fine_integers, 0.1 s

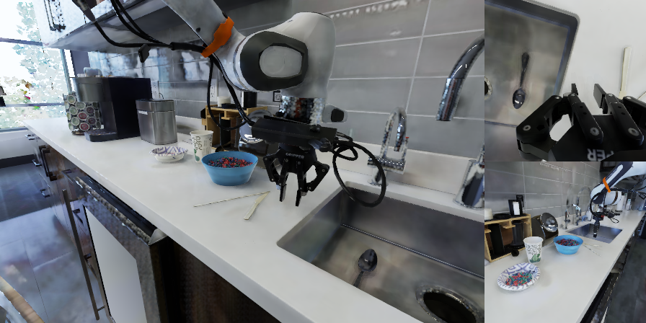R 469 -360 205, 0 5 -100, -6 100 5, 32. Camera 28 -503 437, 81 49 -31, 52 -85 0
46853,-36026,20450,-993,31348,714,3198

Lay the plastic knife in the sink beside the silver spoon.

46664,-32816,20429,-1019,31322,-40,3184
